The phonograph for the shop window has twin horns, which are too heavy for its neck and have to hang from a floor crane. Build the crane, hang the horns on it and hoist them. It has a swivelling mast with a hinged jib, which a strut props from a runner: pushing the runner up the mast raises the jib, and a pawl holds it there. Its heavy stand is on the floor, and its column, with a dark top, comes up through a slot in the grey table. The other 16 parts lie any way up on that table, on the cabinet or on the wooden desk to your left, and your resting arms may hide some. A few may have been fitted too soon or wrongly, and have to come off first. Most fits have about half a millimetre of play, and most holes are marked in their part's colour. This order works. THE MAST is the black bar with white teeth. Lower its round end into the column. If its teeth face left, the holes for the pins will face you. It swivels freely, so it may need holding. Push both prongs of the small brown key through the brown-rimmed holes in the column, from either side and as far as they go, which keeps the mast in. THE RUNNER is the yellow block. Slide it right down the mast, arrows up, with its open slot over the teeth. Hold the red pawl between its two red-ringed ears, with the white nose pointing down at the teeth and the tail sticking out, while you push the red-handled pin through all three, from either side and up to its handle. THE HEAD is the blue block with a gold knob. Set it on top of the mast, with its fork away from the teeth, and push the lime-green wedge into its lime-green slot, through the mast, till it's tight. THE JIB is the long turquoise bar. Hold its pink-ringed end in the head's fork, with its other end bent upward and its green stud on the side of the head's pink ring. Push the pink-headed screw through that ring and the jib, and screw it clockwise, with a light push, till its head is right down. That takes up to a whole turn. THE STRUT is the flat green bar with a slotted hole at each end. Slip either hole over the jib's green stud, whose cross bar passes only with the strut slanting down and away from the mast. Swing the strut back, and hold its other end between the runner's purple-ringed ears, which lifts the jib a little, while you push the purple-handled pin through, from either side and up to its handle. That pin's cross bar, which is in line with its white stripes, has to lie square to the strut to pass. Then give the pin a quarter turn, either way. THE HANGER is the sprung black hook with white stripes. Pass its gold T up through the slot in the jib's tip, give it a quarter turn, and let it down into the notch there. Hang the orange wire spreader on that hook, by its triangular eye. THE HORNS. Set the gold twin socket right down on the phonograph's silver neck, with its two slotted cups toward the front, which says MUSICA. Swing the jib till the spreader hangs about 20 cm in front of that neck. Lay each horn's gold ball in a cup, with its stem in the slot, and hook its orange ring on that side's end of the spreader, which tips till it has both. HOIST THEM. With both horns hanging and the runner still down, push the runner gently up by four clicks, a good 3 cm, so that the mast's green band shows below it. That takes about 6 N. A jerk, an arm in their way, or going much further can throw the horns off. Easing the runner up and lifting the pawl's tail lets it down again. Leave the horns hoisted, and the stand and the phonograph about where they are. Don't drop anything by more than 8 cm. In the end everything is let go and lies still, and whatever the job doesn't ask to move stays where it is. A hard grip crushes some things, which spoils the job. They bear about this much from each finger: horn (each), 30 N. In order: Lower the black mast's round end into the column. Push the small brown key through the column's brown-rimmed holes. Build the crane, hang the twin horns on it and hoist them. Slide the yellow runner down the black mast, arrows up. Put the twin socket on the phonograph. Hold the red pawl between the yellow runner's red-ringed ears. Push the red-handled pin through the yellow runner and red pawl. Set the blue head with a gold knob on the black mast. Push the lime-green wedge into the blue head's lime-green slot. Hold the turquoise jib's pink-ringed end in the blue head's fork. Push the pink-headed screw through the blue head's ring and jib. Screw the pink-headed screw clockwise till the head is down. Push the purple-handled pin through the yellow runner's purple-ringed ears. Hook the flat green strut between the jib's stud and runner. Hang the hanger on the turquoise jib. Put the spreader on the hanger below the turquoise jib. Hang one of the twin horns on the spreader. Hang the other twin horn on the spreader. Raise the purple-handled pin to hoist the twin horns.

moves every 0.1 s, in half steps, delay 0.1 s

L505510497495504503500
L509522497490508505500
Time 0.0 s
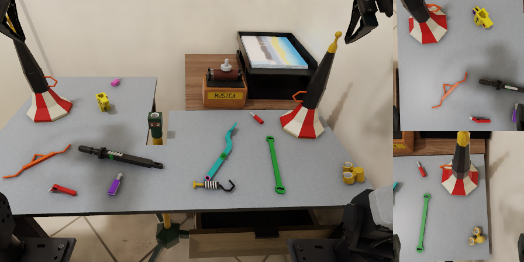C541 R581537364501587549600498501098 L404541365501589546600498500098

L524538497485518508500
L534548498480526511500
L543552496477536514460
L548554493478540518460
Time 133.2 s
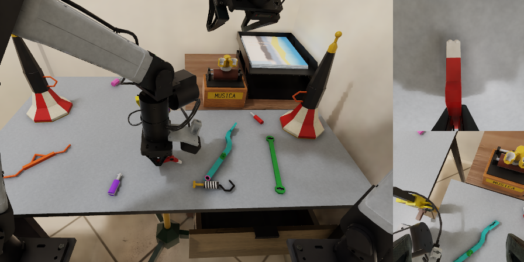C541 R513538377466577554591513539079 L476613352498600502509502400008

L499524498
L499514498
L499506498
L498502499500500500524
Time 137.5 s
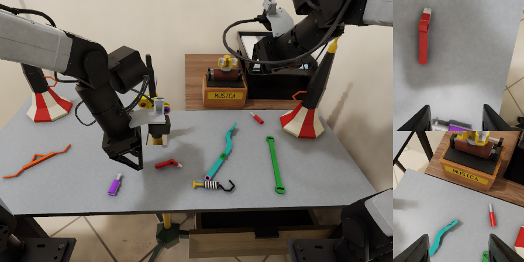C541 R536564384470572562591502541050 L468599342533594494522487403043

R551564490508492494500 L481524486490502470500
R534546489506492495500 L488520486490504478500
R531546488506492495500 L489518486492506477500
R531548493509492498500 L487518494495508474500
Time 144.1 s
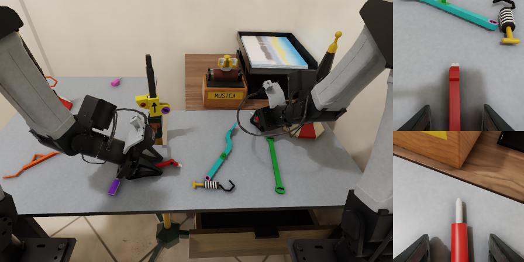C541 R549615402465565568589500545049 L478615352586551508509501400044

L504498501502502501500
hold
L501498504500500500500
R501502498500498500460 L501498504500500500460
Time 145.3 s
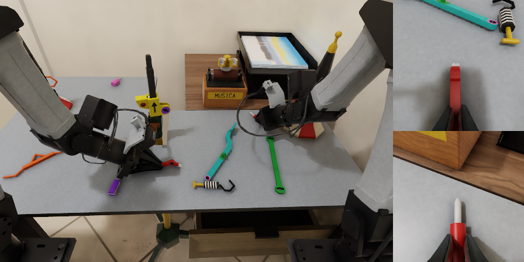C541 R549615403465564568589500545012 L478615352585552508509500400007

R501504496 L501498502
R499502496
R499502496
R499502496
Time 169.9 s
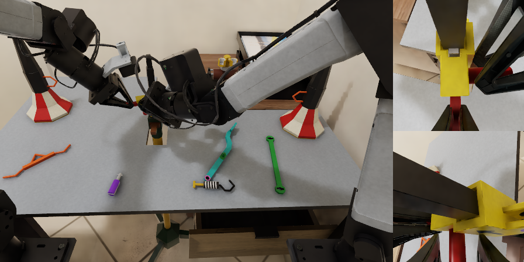C541 R467585375434546560567572519032 L458586377561577518528501404012

R519504470 L499500502502498501516
R526500462 L497500503
R540474451 L496500505
R547452447501498502500 L496496507
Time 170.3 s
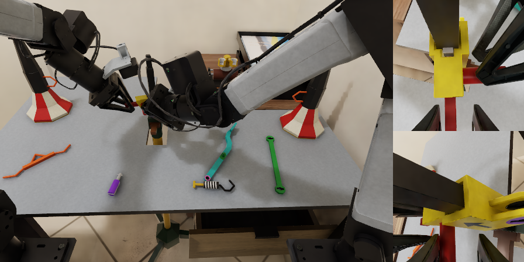C541 R472584372436547560569571518032 L459586376561577518528500404028

R536456455 L496496507
R521478465 L496496505
R511508470496496499500 L496496505
R509520471493494496500 L490488505
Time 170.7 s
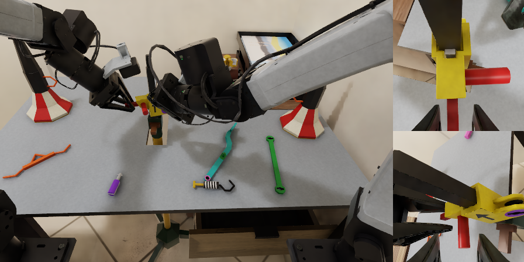C541 R475578371435544562567572519032 L459586377561577518528501404028

R506516473495494496500 L484480506504496499500
R504512474496494499500 L480466503
R504510474496494499500 L480454498506500495500
R501504477496494501500 L482458503507500496500
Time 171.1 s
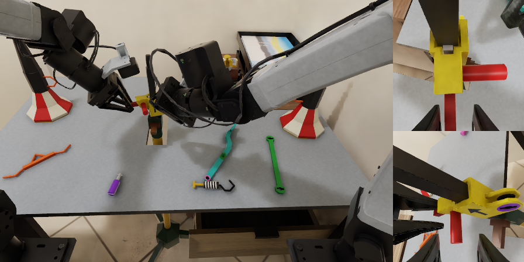C541 R475580369435546561568571519032 L457585375560578517529498404028

R498496485 L485454508509502497500
R497498489 L484456506507504496500
R498504493 L484454506509504497500
R499506496 L485454508511504497500
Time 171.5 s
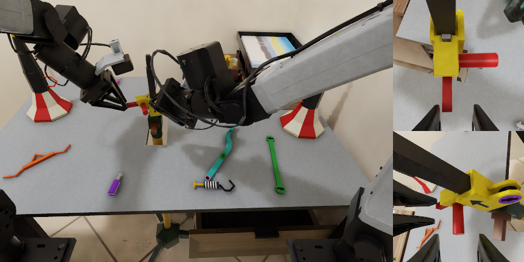C541 R475579368434546560567572520032 L454583374559579516529497404028

L488456507509504497500
L486458506509502497500
L486460506509502497500
L488460507509502497500
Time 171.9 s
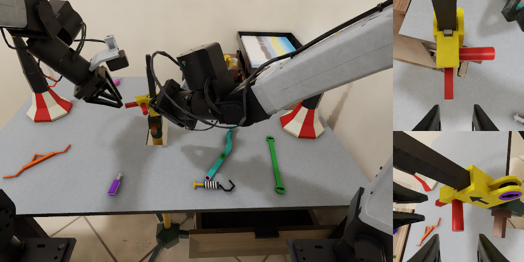C541 R475580367434546559567572519032 L452581373559579516529497404028

L493464508509502497500
L495468509510502495500
L497470510510502495500
L498470508508502494500
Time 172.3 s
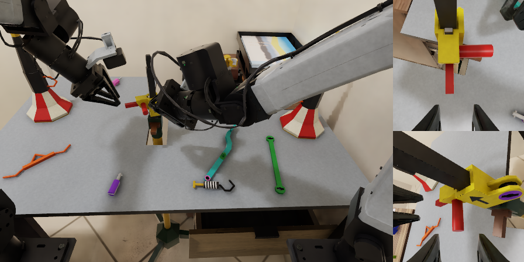C541 R475580367434546559567572519032 L451580374559579516529498404028

L498472508507502496500
L498472508507502496500
L500476508507502496500
L501484504505502497500
L500494500
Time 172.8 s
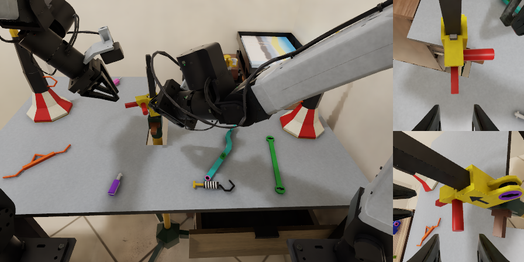C541 R475580367434546559567572519032 L451576375560578518528501404028

hold
hold
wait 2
L485504502499496504500
L472508504500494508500
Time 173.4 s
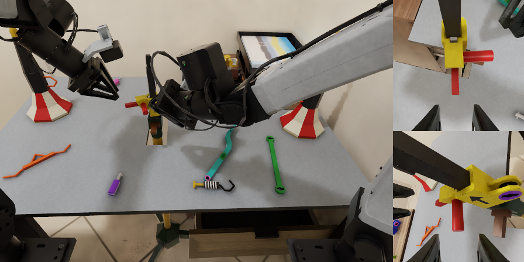C541 R475580367434546559567572519032 L450576375560578518529500404028

L445512509498488512500
L424514511500482515500
L426512511501484517500
L423512506501484517522
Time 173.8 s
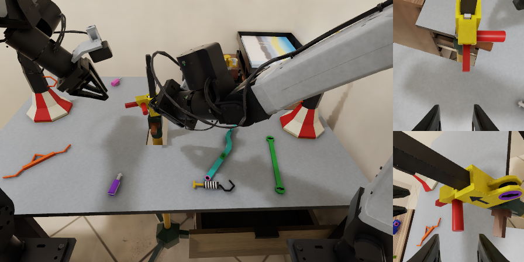C541 R475580367434546559567572519032 L440577376555580523537501407034

L418516501499484518522
L408516500497480518511
L434516499497488516500
L433514495497488516500
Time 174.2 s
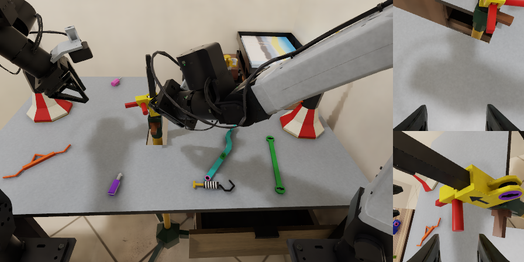C541 R475580367434546559567572519032 L428578376549583526546501411050

L426514490495486515500
L409514490495482517500
L433512493495488515500
L434512491494488515500
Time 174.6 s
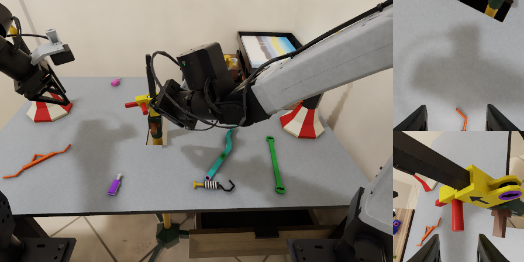C541 R475580367434546559567572519032 L417579374543586528553501415050

L427516487492486514500
L411520482489482516500
L433520486490488514500
L434520484488488513500
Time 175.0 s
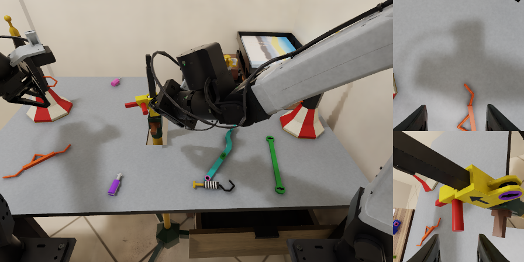C541 R475580367434546559567572519032 L406580372536588530561502421050

L427522478486486511500
L410524473484482512500
L435524481486488511500
L435522479486488511500
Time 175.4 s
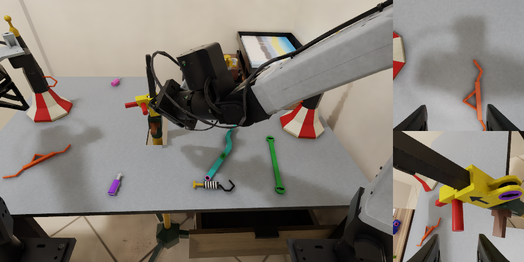C541 R475580367434546559567572519032 L395580368530591530568501427050

L429520471485486510500
L412518466483482509500
L437520475485488508500
L437520475485490508500
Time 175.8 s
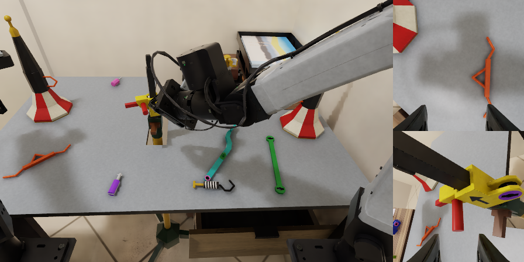C541 R475580367434546559567572519032 L384580364524593529575501434050

L431518467483486508500
L413516462481482509500
L438518471483488508500
L437520473484488506500
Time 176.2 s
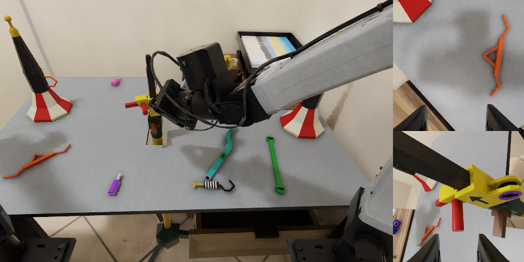C541 R475580367434546559567572519032 L373579360519595527581500441050

L430518469482486505500
L413518462482482505500
L438520471484488506500
L437520473482488503500
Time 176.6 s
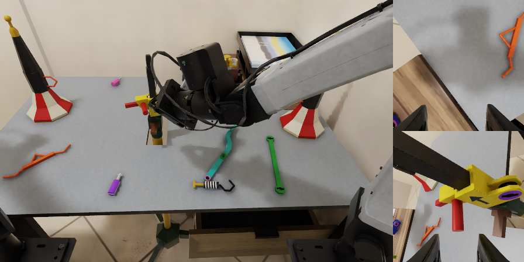C541 R475580367434546559567572519032 L363579356515596524586500448050

L428520474482488503500
L410520471482482505500
L436524477482488503500
L438524477482488503500
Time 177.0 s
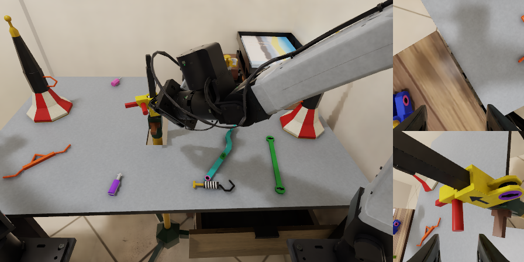C541 R475580367434546559567572519032 L351579353511597521590500456050

L428526476483484501500
L410530471482478503500
L437530475483484501500
L442534472482484499500
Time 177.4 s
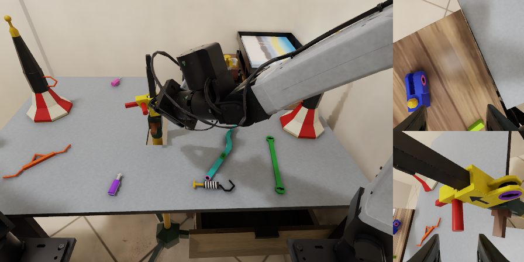C541 R475580367434546559567572519032 L339580350507598518593500463050

L434534470482482499500
L415540464481478501500
L439540467484482499500
L443544473485482500500
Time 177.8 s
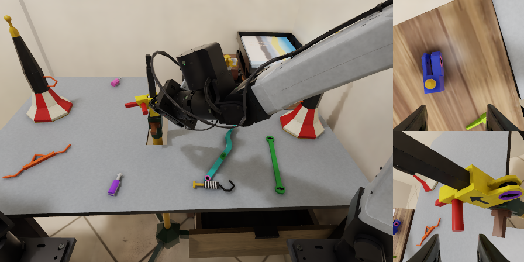C541 R475580367434546559567572519032 L329582346505599515595500470050

L442542477489482501500
L440546478491482502500
L452546479490484499500
L475550486490490497500
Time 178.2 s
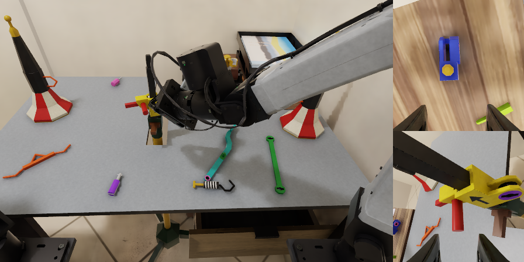C541 R475580367434546559567572519032 L322585344502599515597501476050

L492552491489494495500
L502556492490496493500
L509562490488496490500
L511562491486496490500
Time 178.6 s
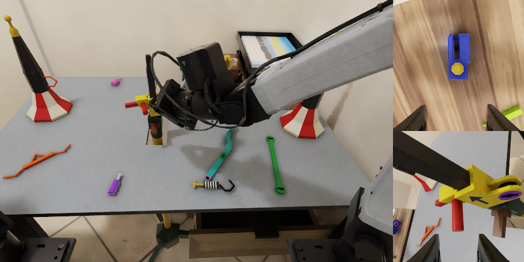C541 R475580367434546559567572519032 L320587344502599515597502476050

L511556491488496490500
L504554493490496493500
L501554496489496495500
L499554496490496497500
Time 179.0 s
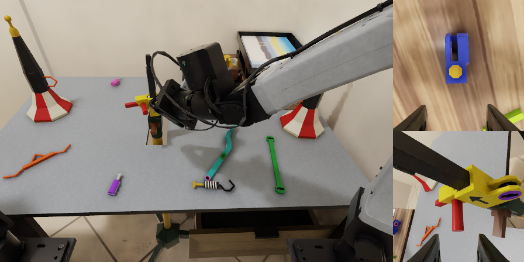C541 R475580367434546559567572519032 L320589344501599515597503477050

L502550494489496495500
L509546492490496493500
L509540492490496493500
L509540492490496493500
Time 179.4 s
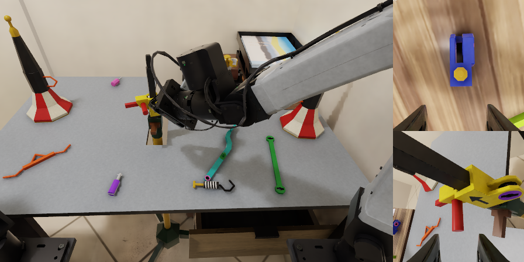C541 R475580367434546559567572519032 L319591344500599516597504477050

L506538493490496493500
L506538493490496493500
L506534493490496493500
L504526495493498496500
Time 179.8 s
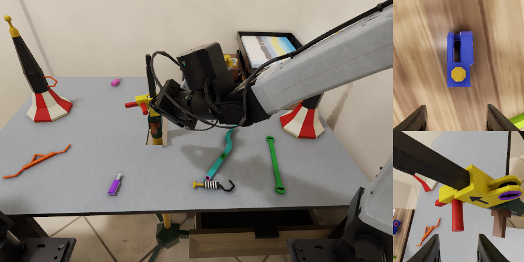C541 R475580367434546559567572519032 L320594343502599513598501478050

L501512496
hold
hold
hold
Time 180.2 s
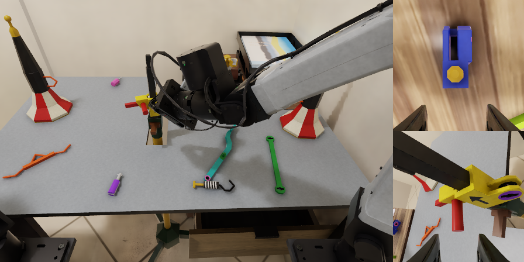C541 R475580367434546559567572519032 L320596343503599511598500479050

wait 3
L501506502
L501512504
L504528507
L503540509
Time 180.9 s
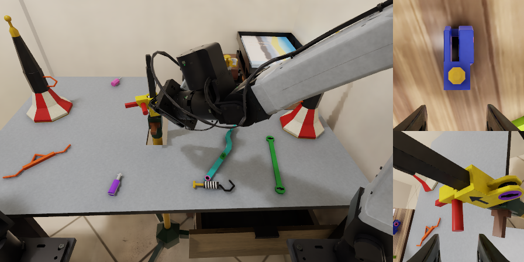C541 R475580367434546559567572519032 L319598343502599511598501479050

L507534506
L507534504
L505530506
L505532506
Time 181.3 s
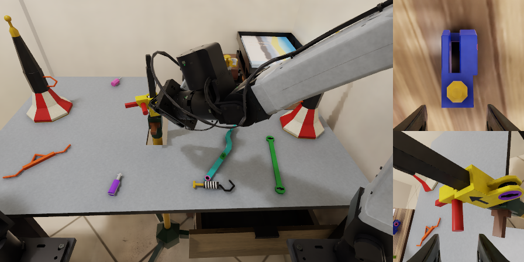C541 R475580367434546559567572519032 L319603344501599511598501479050

L507530506
L507524504
L505518504
L505518504
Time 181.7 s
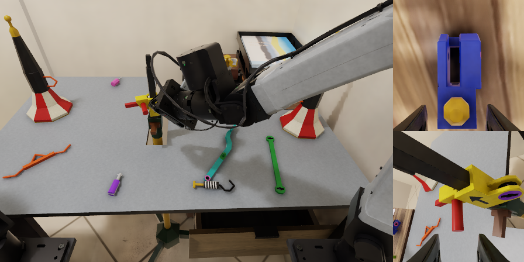C541 R475580367434546559567572519032 L320608344502599511598501479050

L505518506
L505520506
L505516504
L503510503
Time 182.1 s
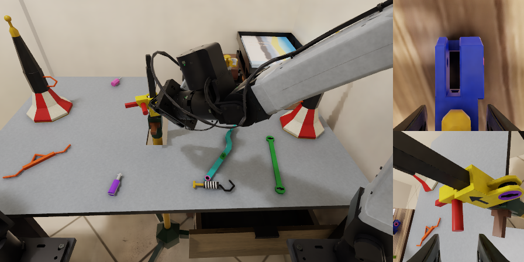C541 R475580367434546559567572519032 L320610345502599511598500479050

L503504503501502498460
L503502503500502500460
L501502502500502500471
L503502503500502500475
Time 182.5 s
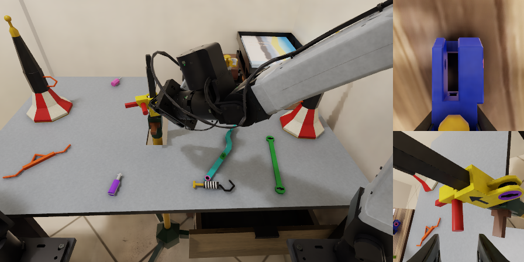C541 R475580367434546559567572519032 L320610344502599511598500479026

L503502503500502500475
L501502502500502500475
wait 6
L495486503501500502490
L490470505503500505490
L488450507502500507490
L488430507504500507490
L512402514506502508490
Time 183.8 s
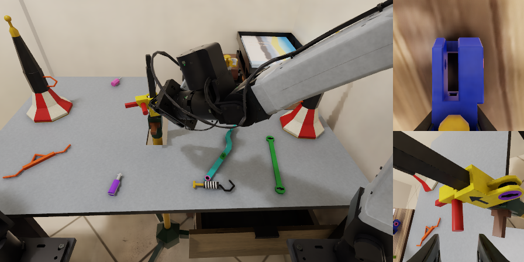C541 R475580367434546559567572519032 L321609345504599510597498478026

L540382518508504507490
L555380531512506510490
L557388540516506511490
L563410540515504506490
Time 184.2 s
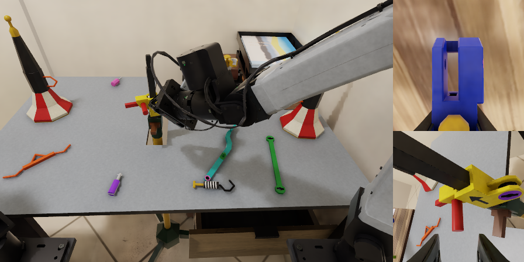C541 R475580367434546559567572519032 L329596349503599511596500472026

L550436527512502502490
L552442528512500502490
L558438528512502502490
L573432534512504502490
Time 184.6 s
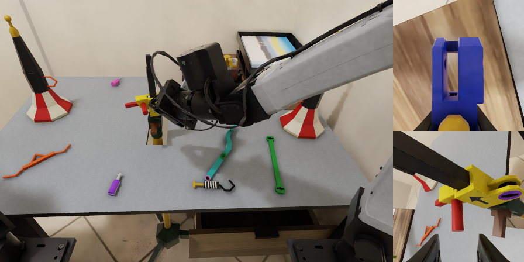C541 R475580367434546559567572519032 L340592354506599512594498466026

L552436528514502502490
L555442525514500502490
L563446521513500500490
L579444528513504500490
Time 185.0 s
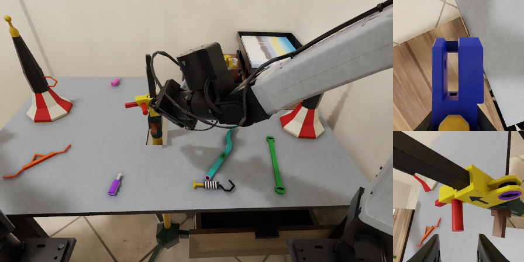C541 R475580367434546559567572519032 L351588359507599513592499462026

L556446523512502502490
L559448518512500502490
L567454514513502500490
L583452516513504500490
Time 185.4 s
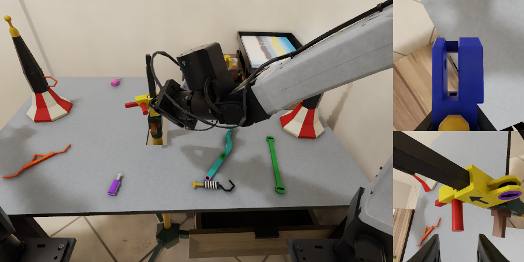C541 R475580367434546559567572519032 L361585362508599514590499457026

L559454513513502500490
L559454513513502498490
L567456512511502497490
L585454515512506495490
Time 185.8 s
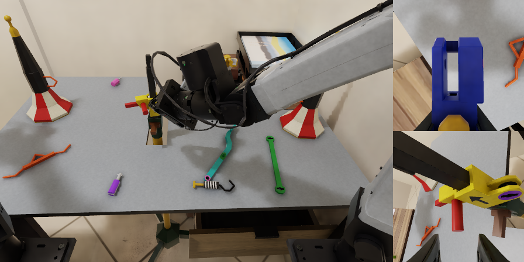C541 R475580367434546559567572519032 L370582364509598515588499452026

L563454513513502498490
L562454510514502496490
L569456508512504495490
L584452512514510494490
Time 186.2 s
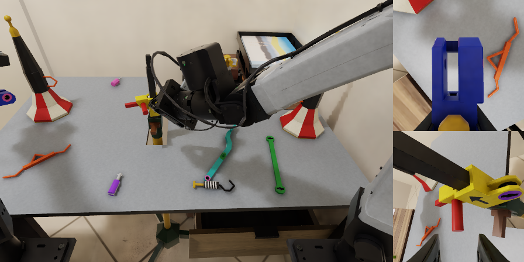C541 R475580367434546559567572519032 L383579367511598516584499446026

L562454510514504496490
L559452513512504493490
L563448519512506493490
L577440529515510492490
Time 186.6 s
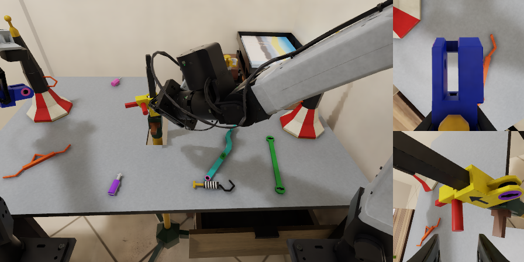C541 R475580367434546559567572519032 L392577368514598516580498441026

L555440527518506495490
L552432528521506494490
L560428524519508493490
L575420529521512492490
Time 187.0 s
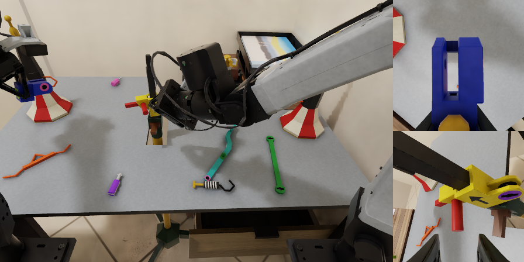C541 R475580367434546559567572519032 L402574372518597516575497434026

L556432523519506491490
L554432520517506491490
L561428520515508490490
L577422527518512489490
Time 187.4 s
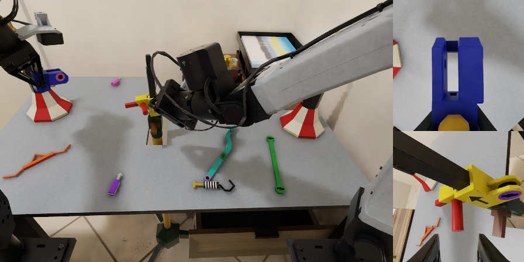C541 R475580367434546559567572519032 L412568375521596519569499428026

L556438523516508488490
L554444520512508487490
L561442520510510486490
L576432525513514485490
